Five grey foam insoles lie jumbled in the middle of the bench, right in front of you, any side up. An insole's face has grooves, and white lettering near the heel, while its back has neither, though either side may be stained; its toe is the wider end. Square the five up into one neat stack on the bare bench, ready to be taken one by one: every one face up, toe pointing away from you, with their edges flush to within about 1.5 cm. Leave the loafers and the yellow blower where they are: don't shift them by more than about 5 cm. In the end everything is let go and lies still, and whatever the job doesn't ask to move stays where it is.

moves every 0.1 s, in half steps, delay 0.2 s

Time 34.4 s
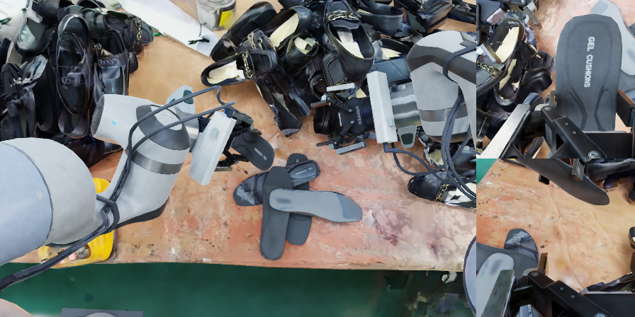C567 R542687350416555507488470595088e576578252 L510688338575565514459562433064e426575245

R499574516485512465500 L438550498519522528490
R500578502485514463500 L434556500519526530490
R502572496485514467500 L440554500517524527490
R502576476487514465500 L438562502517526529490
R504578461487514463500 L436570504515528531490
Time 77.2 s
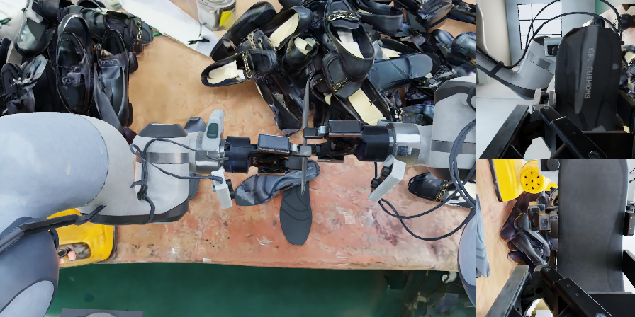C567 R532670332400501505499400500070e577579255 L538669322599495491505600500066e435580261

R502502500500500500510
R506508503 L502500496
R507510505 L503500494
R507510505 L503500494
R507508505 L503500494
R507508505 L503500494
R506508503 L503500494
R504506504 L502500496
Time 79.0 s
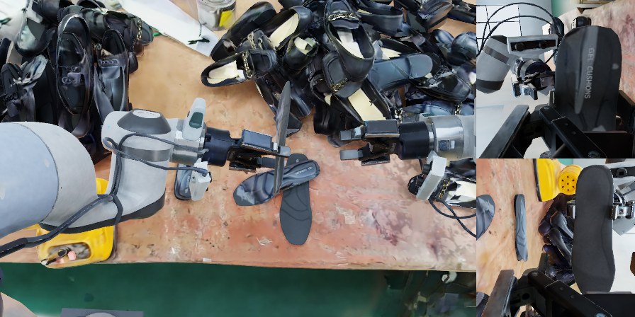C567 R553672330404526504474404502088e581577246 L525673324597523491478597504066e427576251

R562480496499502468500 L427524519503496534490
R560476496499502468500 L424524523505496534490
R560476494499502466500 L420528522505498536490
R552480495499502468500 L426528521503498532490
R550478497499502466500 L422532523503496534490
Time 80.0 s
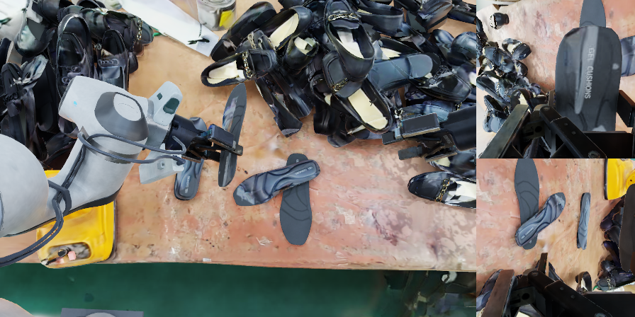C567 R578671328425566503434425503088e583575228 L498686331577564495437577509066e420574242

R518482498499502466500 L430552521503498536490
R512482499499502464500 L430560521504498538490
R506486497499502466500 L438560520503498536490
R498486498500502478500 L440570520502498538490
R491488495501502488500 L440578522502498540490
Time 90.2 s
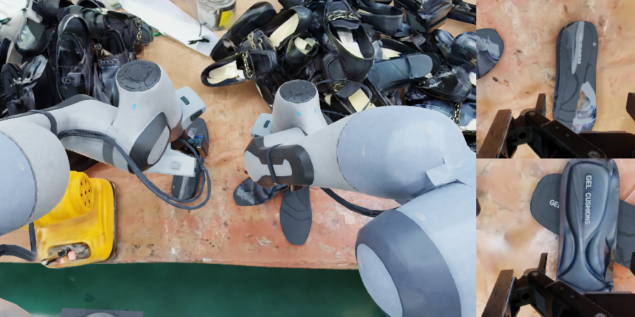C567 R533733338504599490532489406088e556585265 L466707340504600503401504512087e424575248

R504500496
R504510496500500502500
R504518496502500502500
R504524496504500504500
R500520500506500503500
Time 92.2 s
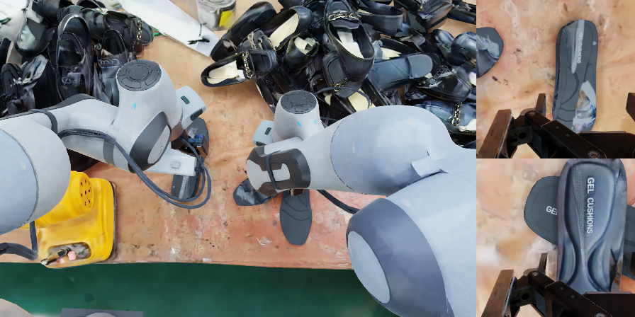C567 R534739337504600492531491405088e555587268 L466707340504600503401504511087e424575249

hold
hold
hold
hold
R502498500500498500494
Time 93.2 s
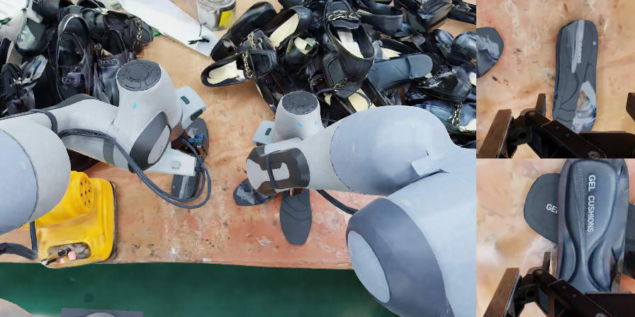C567 R534740337503600492532491406080e555587269 L466707340504600503401504511087e424575249

R500498500500500500493
hold
R500498500500500500493
hold
R500498500500500500493
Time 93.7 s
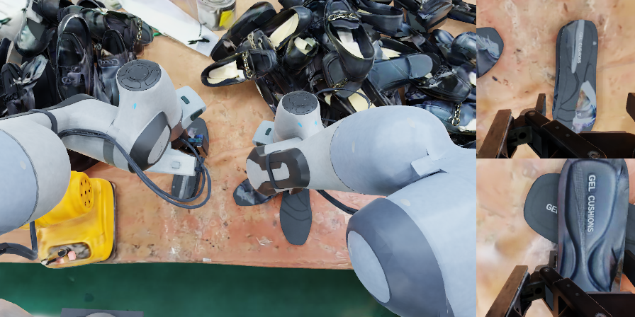C567 R534740337503600492532491406071e555587269 L466707340504600503401504511087e424575249

R500498500500500500495
R500498500500500500490
R500498498500500500491
R500498498500500500476
R500498498500500500476
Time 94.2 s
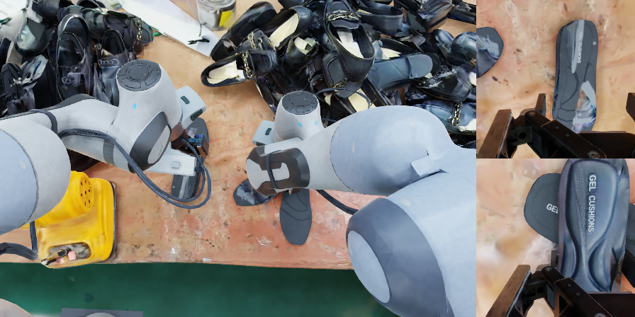C567 R534740337503600492532491406068e555587269 L466707340504600503401504512087e424575249

R500482498500500500476
R500464498
R502432498
R502404496
R503416494
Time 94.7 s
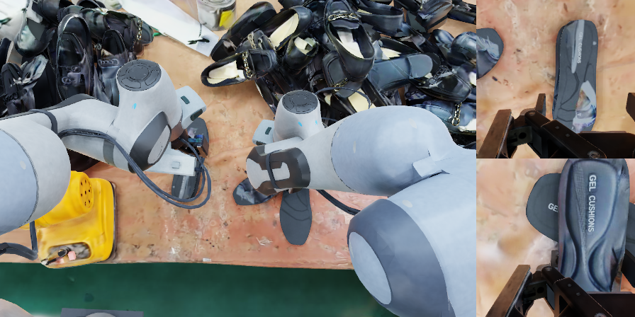C567 R534738338502600492532492406068e555586267 L466707340504600503401504512087e424575249

R507438493
R511468493
R515492491
R515502491497500494490
R514502495497500494490
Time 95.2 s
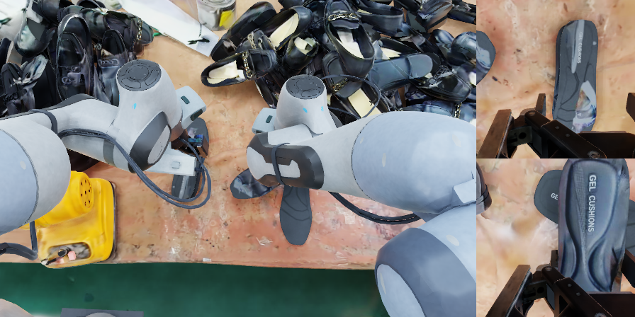C567 R532727338500600493532493406068e559582260 L466707340504600503401504512087e424575249

R512500497
R508498501
R504498502
hold
R498498502
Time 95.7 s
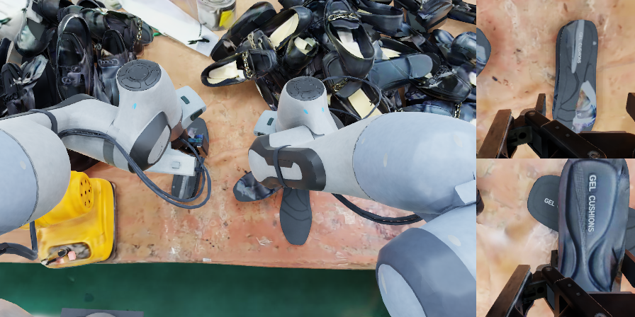C567 R534727337502600491532491406068e559582260 L466707340504600503401504512087e424575249

R498498502
R496498502
R496498502
R496498502
R498498502
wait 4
R494478501502516498490 L481462494508498499500
R492456501504532498490 L463422489518496500500
R484446501506540497490 L444402483520494500500
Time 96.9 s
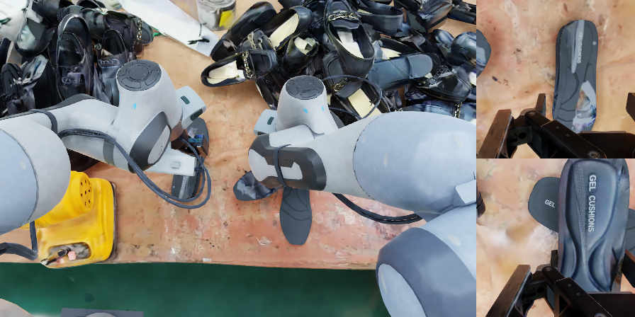C567 R534727337503600491531491405068e559582260 L466707340504600503401504512087e424575247

R480442502506540497490 L431396470520492500500
R480448500504538498490 L426404459516492501500
R476460500504538498490 L425416455512492501500
R472468503504538498490 L425422455512492501500
R468474505504536500490 L428428458510492501500
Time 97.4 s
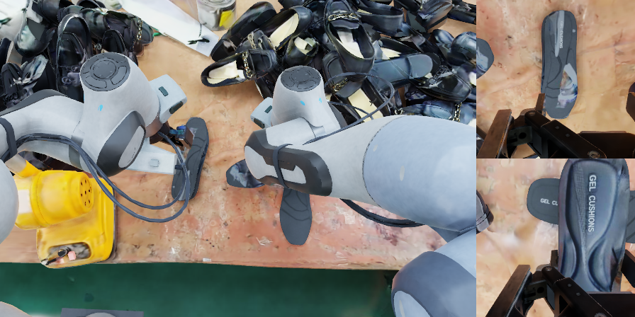C567 R531718337503600493507493401068e560580255 L458692340505599515401503511087e416574233

R462480506504536500490 L426430461510494501500
R459482508504536500490 L426430461510496501500
R457482508504536498490 L426430463510498501500
R453486508504536498490 L424430463510498501500
R449488509502536500490 L424432463510498501500
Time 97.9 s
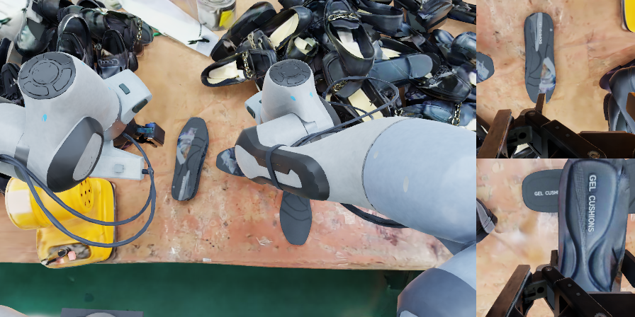C567 R525713338503600495483496402068e560579252 L445678336504598522400503508087e408578214

R445492509502536500490 L424432463510498501500
R443498509502536500490 L424434463510498501500
R439504512502536500490 L424434463510498501500
R437510514502536500490 L424436463512498501500
R435516516502536498490 L424436465512498501500
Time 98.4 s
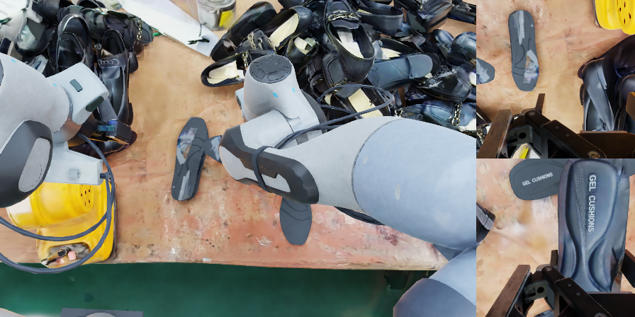C567 R516709339502600497460498408068e559579252 L432665332504596528400502507087e404585198

R433520518502536498490 L424436465512496501500
R434522520502536498490 L424438465512496501500
R430526521502538500490 L424436465518496502500
R426528521502540500490 L425434467522496502500
R432528520502536500490 L433442468522496500500
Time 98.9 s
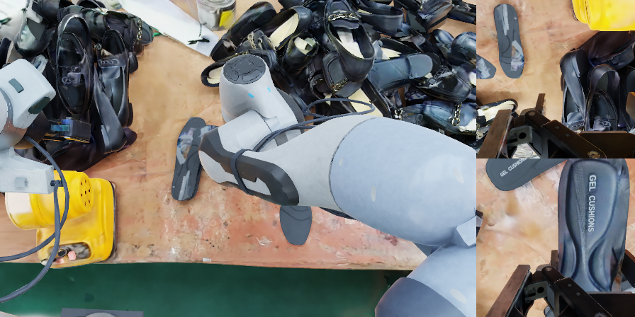C567 R505709340502600499439501421068e555580254 L419653328504593536400502505087e403593185

R424532521502540500490 L455464472516496501500
R418534524504544500490 L478486478508498501500
R410538524504550500490 L493500485e488524481
R406542525504552500490 L499506490e487514491
R408546527504554502490 L499506492
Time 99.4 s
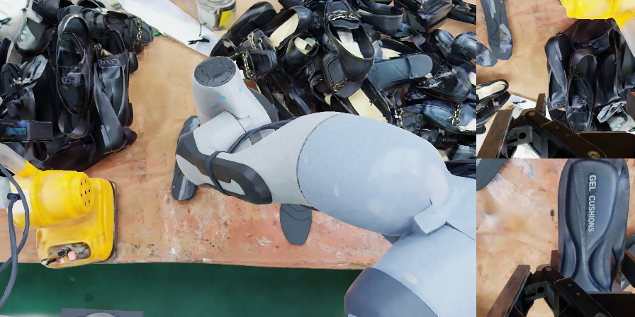C567 R493711342502600500420502440068e549583258 L409644325503589546400502503087e404602176

R414548526504554502490 L501504494
R424550527504554502490 L503502494
R430550529506554501490 L506500495
R438550528506554501490 L506500495
R442548525506554503490 L506498497
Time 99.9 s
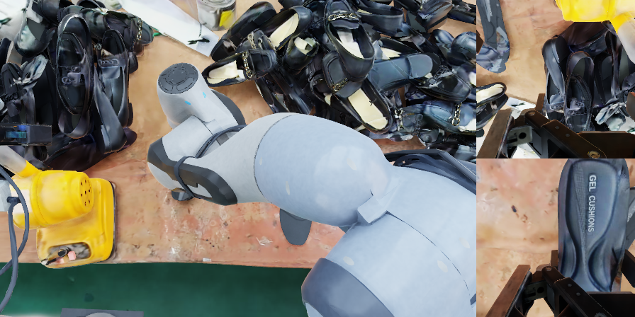C567 R478715343502600502404503472068e541589262 L408645324502589545400500503087e403603175

R452548525506554503490 L504498498
R460548522507556505490
R472550519507544505490
R479552516505530506490
R483552514503520506490
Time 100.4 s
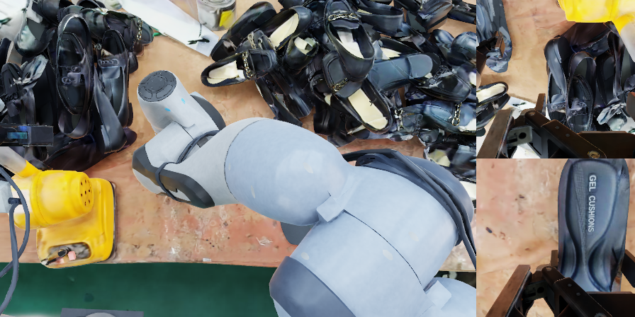C567 R470720345504600505400504506068e534593264 L409645324502589546400501503087e402604175

R487548513503514506490
R487544511501510506490
R487542511501506506490
R485540509501504506490
R485542509501504506490
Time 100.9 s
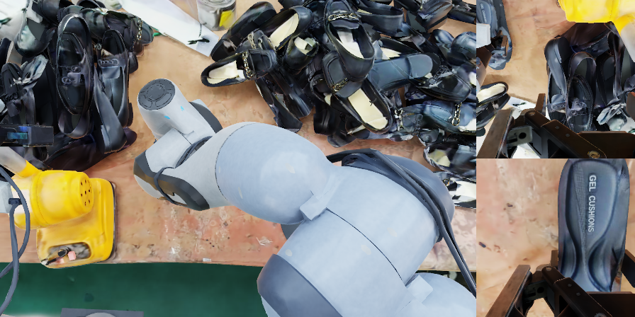C567 R470725346504600506402503518068e531596266 L409645324502589546400501503087e402604175

R485536507501502506490
R485532507
R485526507
R485522507499502506490
R485522507499502506490
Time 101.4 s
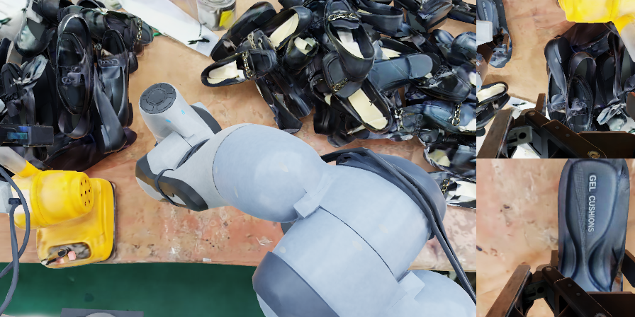C567 R470728346504600506402503518068e530597266 L409645324502589546400501503087e402604175

R486522505
R488522505
R492518505
R496510504
hold
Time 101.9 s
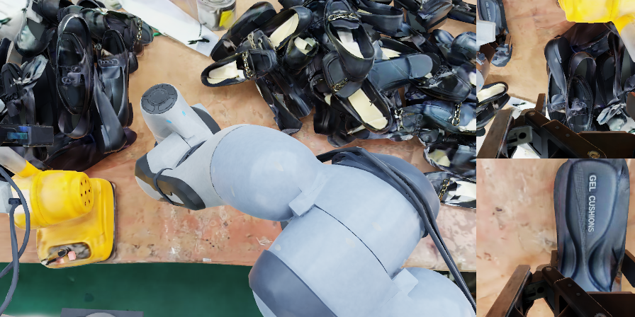C567 R468730346502600506402501520068e529598267 L409645324502589546400501503087e402604175

R500494500
R502492500
R504494498
R504494496
R504496496
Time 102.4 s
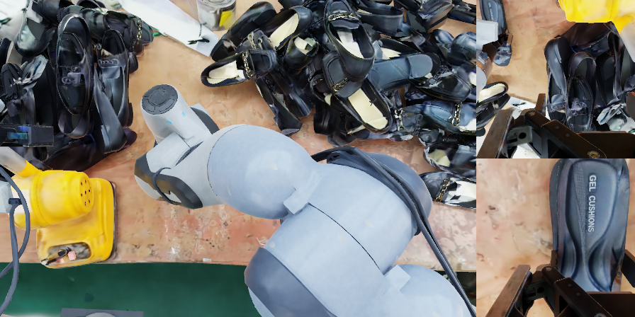C567 R468732347502600506402500519068e528600268 L409645324502589546400501503087e402604175

R504496496
R504496496
R504496496
R504496496
R503502494
R503508494500500502490
R505510491
R503508494
R502506496
R502504496
R500504498
R500504498
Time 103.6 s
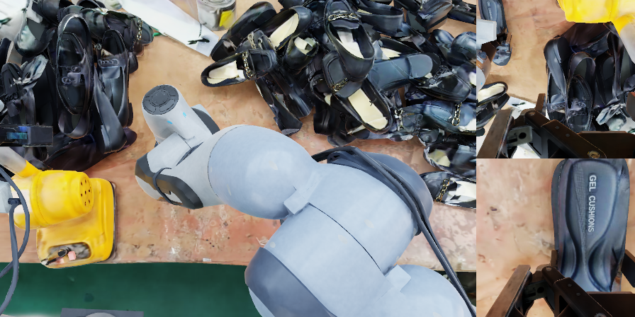C567 R468732347502600506402501519068e528599268 L409645323502589546400501502087e402604175

R502504496502500502516
R502502496500500500516
R500500496500500500516
R498498498500500500512
hold
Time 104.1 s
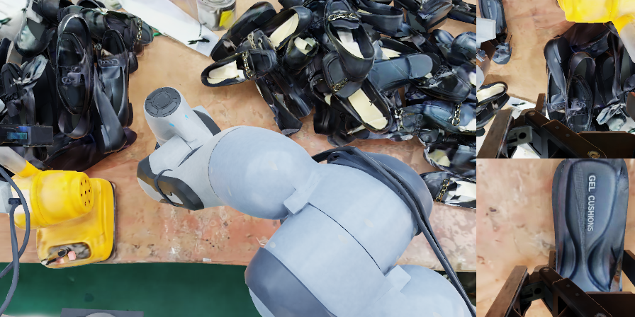C567 R468733347501600506402500519078e528599268 L409645323502589546400501503087e402604175

hold
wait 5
R502476500
R502452500
R534430495498500500500
R567416488496498498500
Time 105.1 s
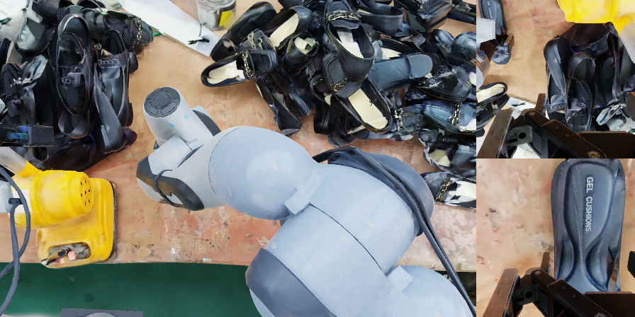C567 R468732347500600507402499519084e529598267 L409645324502589545400501502087e402604175

R599434481496496496500
R617456479496496496500
R620480475496496496500
R590494480
R583502482
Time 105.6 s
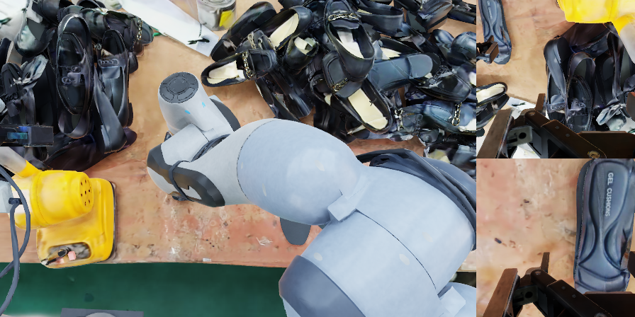C567 R478721345500600505402499518084e537591263 L409645324502589545400501502087e402604175

R581504486
R591506488502494500500
R576502493
R580502493
R584502492
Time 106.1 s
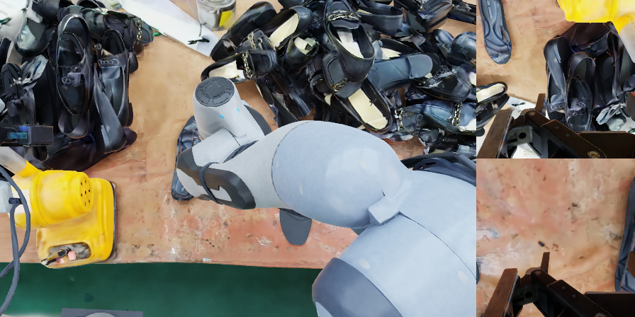C567 R494722341500600503402500517084e544586260 L409645324502589546400501502087e402604175

R591506489500496500500
R574504493
R578504493
R578506493
R587510490
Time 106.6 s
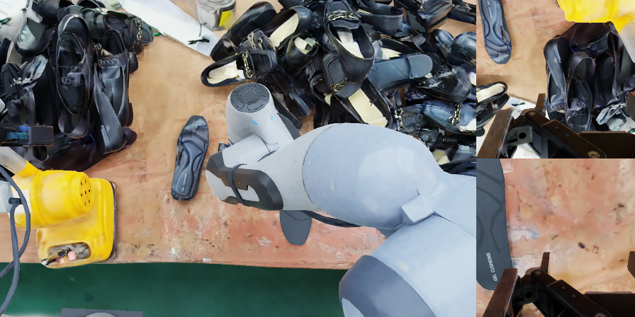C567 R509724339501600502401500516084e550583259 L409645324502589546400501502087e402604175

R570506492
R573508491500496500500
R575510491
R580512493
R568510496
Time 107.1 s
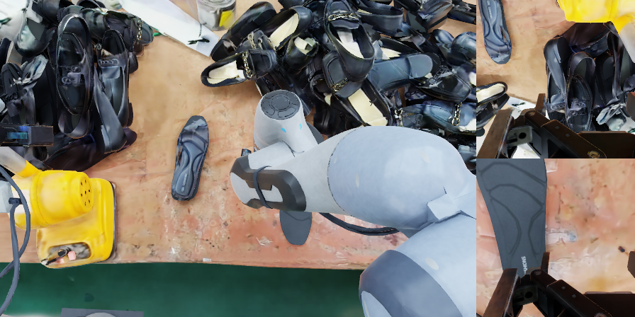C567 R523727336501600501401501515084e554582258 L409645324502589546400501502087e402604175

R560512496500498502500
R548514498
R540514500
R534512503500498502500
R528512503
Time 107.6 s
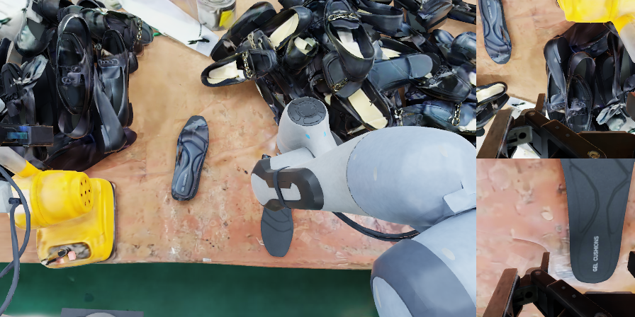C567 R535731334501600500401501514084e557581258 L409645324502589546400501502087e402604175

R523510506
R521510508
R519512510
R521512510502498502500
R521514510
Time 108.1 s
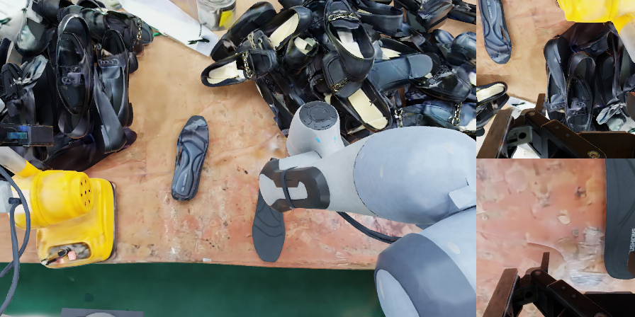C567 R539733333501600499401501513084e558581259 L409645324502589546400501502087e402604175

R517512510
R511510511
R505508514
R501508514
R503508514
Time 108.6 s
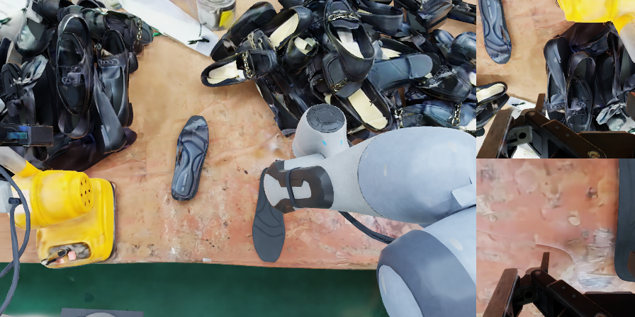C567 R542734332500600500401500513084e559581259 L409645324502589546400501502087e402604175

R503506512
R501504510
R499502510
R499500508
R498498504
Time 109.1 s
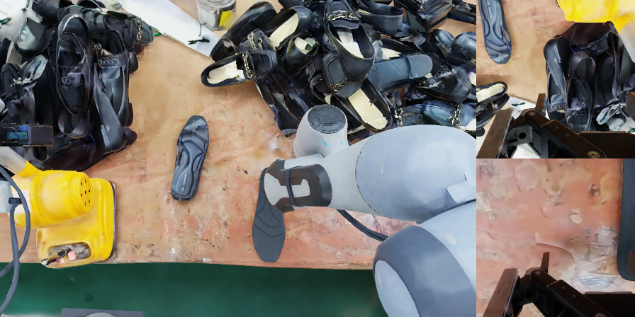C567 R542735333500600500401500512084e558582260 L409645324502589546400501503087e402604175

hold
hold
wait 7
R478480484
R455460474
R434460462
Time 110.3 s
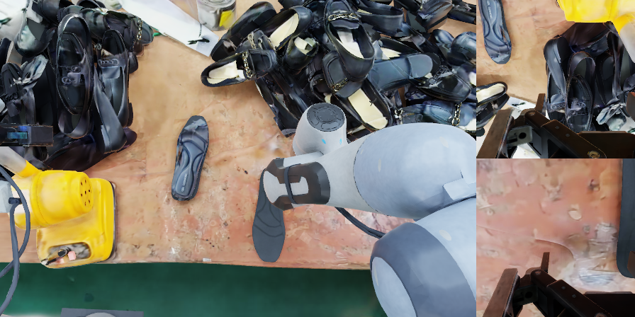C567 R542735334500600500401500512084e558582260 L409645324502589546400501503087e402604175

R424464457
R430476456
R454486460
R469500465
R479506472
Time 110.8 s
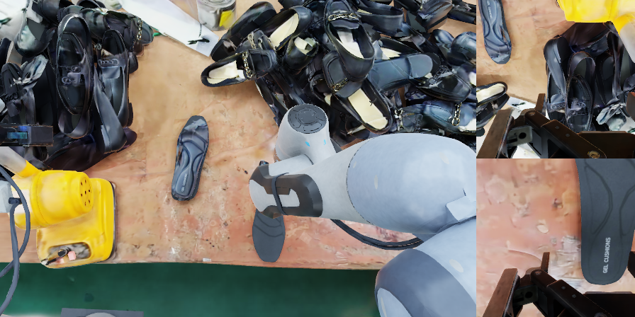C567 R531731330499600499401499512084e557581256 L409645324502589546400501503087e402604175

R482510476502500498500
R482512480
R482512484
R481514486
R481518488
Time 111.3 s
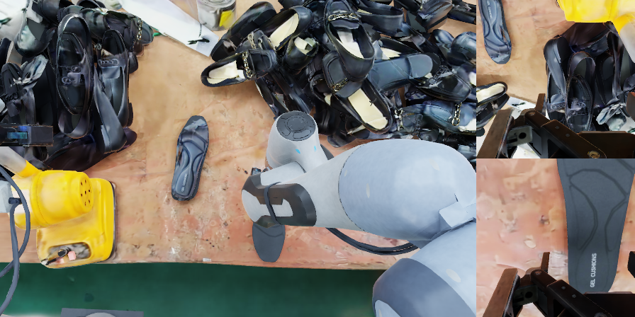C567 R527732326499600498401500511084e556581256 L409645324502589546400501503087e402604175

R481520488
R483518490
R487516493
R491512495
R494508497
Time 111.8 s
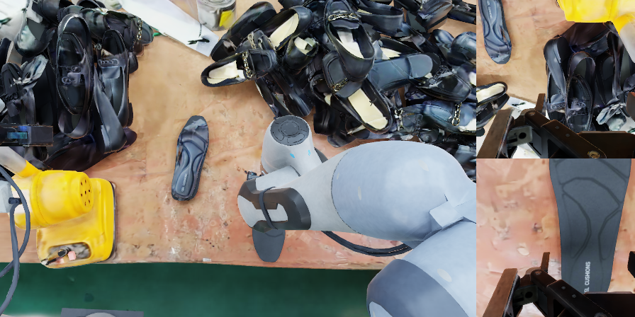C567 R524733324500600498401500511084e555581256 L409645324502589546400501503087e402604175

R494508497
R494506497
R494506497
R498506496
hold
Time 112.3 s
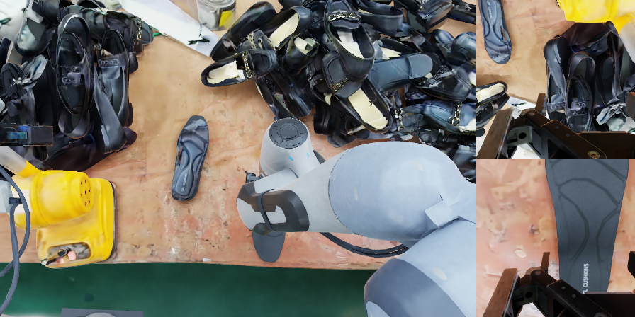C567 R524734324500600499401500512084e554581256 L409645324502589546400501503087e402604175

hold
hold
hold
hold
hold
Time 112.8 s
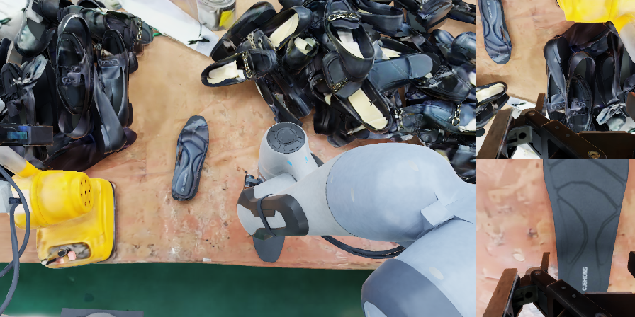C567 R523735323500600500401500512084e554581257 L409645324502589546400501503087e402604175

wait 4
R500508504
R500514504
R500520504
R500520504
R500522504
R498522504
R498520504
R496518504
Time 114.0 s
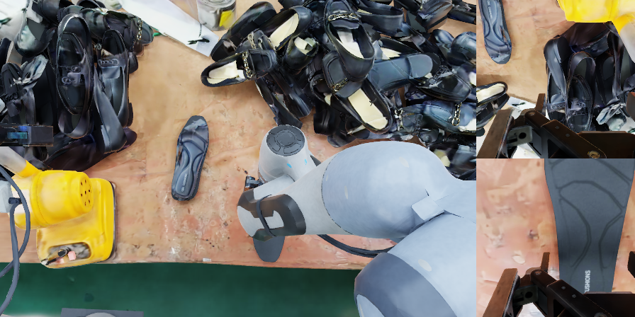C567 R524737323501600500401501512084e553582258 L409645324502589546400501503087e402604175

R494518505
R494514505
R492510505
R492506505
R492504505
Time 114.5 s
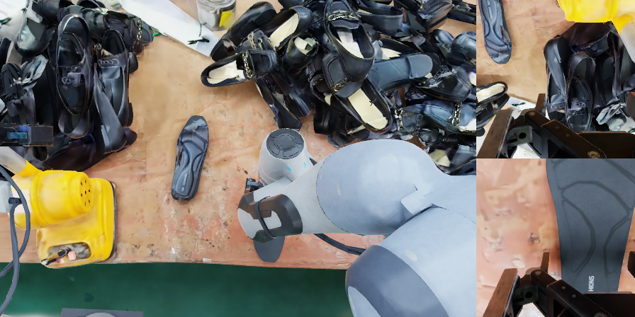C567 R524740323501600500401501512084e552583260 L409645324502589546400501503087e402604175

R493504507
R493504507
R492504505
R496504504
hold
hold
